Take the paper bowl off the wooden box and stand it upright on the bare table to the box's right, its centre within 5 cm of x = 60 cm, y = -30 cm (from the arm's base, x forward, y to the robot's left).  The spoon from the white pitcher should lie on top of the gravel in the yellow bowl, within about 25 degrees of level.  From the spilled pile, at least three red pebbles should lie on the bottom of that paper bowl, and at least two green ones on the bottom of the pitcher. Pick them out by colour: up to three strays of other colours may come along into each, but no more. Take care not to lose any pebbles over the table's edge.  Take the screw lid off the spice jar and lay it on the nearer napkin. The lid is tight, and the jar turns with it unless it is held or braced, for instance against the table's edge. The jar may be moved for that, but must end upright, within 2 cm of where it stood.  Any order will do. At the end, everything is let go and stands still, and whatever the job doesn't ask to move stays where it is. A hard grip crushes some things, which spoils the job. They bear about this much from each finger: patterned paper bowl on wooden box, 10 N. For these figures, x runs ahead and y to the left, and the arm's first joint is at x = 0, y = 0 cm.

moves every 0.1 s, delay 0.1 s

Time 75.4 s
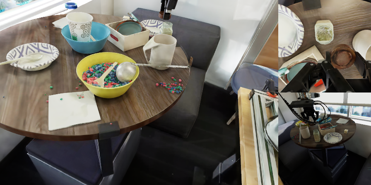C542 R528565418501600499516499401044e619460350

R471500461500494500490
R471501462500495500490
R470502463500495500490
R470503464500495500490
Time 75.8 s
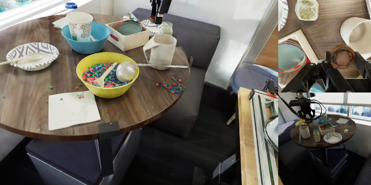C542 R520564406501600499525499403044e618460348

R468503464500495500490
R466505465500495500490
R464506466500495500490
R462506467500496500490
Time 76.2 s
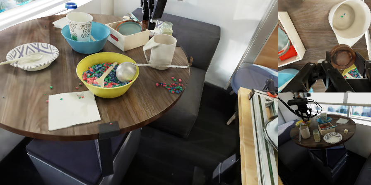C542 R513565393501600499533499406044e616460346

R460507468500496500490
R459507468500495500490
R458508468500495500490
R458508468500495500490
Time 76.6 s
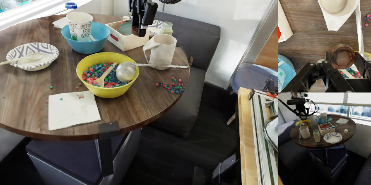C542 R505565381501600499541499409044e613461346

R458508468501495500490
R458508468501495500490
R458508468501495500490
R458508469501495500490
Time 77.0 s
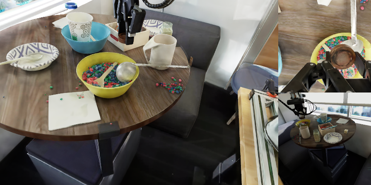C542 R496567369500600498548498412044e607462346

R458508470502495500490
R458508470502495499490
R458509470503494499490
R458509469502494499490
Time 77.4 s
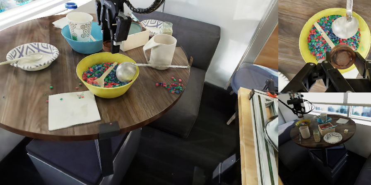C542 R487567358499600498555499416044e601465345

R459509469502494498490
R460509469502495498490
R460509469503495498490
R460511469503494498490
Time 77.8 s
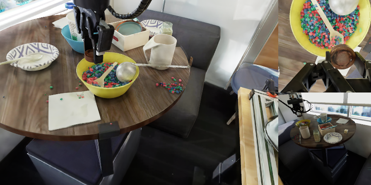C542 R479568348499600497561499421044e595468345

R461514469502494498490
R463522472502494498490
R466529476502493498490
R472540484503493498490
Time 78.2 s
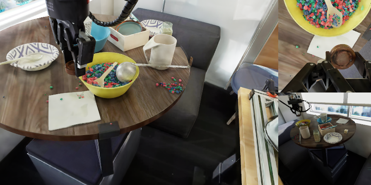C542 R470572336499600497568499427044e587473344

R476547490503492498490
R480549497502492499490
R482547500502493500490
R485540503502494501490
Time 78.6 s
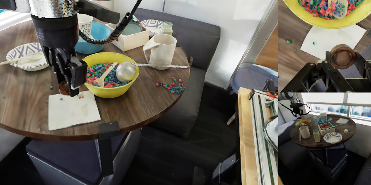C542 R467584332501600498573498432044e580478344

R486533503502495501490
R488527503502496501490
R489523503502497501490
R489521504502497501490
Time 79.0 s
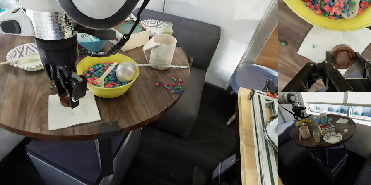C542 R466591332502600498575497434044e577481345

R490519504502498501490
R490517504502498501490
R491516504502499501490
R491517504502499501490
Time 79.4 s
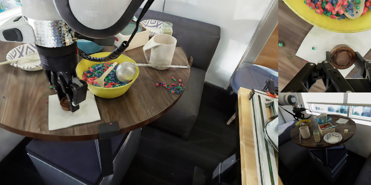C542 R466594332502600497576497435044e576482345

R491518504503499501490
R491516505503499501490
R491514505503499501490
R491511504
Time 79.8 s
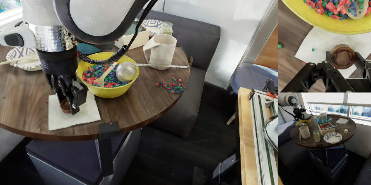C542 R466596332502600498576497436044e575483345

R491509504
R491508504
R491508504
R492508503
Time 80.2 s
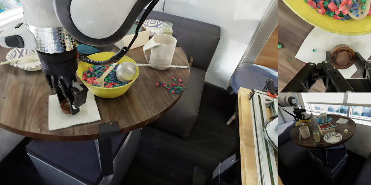C542 R465597333501600499577498436044e574484345

R493506502
R495504501
R497501501
hold
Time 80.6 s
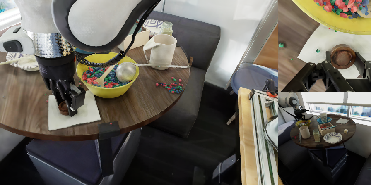C542 R464599333501600500577499437044e573485345

R501498501
R502498500
R502499500
R503499500
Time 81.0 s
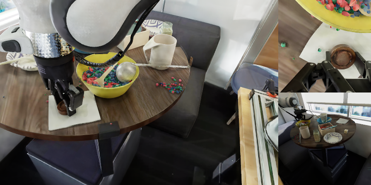C542 R463599333501600500577500436044e573485345

R503499500
R503499500
R503499500
R503499500
R503499500
R503499500
R503499500
R503499500
R503499501
R503499501
R503499501500500500514
R502499501500500500507
R502499501500500500507
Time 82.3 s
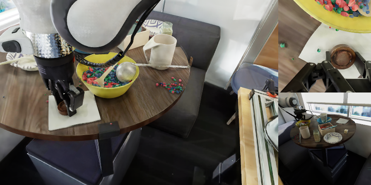C542 R464599333501600500577499436049e573485345

hold
hold
hold
hold
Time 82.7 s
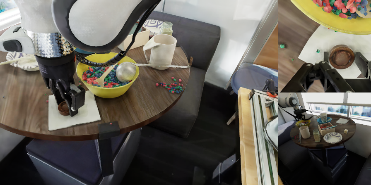C542 R464599333501600500577500436051e574484345

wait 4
R499493500
R500486500
R505474503499504500500
R510464505499508500500
R519459508499514499500
R526457509498520499500
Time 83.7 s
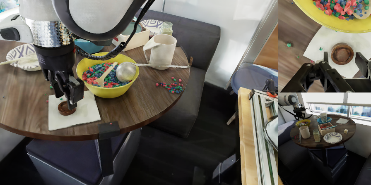C542 R464591336499600501573502432051e577481344

R532460510498523498500
R536462511498525498500
R539467512498526499500
R541470512497527499500
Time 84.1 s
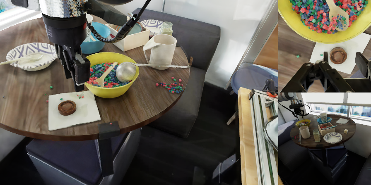C542 R472579340499600502555502416051e586473344

R543475513497527499500
R545479514497527499500
R547486515497527499500
R548491515497527499500
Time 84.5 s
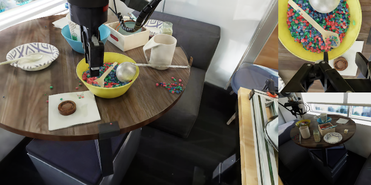C542 R483573346500600502530502405051e597467343

R547497515498527500500
R546501515498527500500
R544504515498526501500
R542505515497526502500
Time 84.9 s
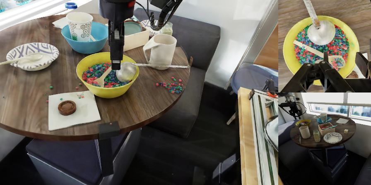C542 R497573353503600502504502400051e607462342

R541507516498525503500
R540507516498525503500
R540509515498526503500
R539510515498526503500
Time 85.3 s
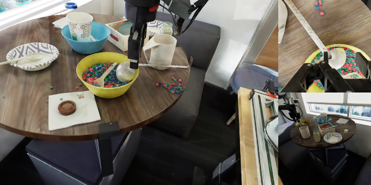C542 R509576360503600502478502402051e616460341

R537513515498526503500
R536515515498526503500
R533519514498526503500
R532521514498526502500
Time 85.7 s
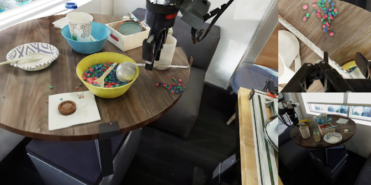C542 R521581366502600501454502411051e622458341

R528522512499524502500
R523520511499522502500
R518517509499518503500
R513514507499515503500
